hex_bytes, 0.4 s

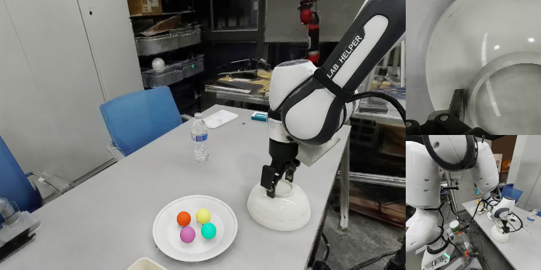R 185 449 535, 0 100 0, -75 0 -66, 88. Camera 519, -3 45 89, 100 7 0

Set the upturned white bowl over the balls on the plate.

7F280080F8008008000BA
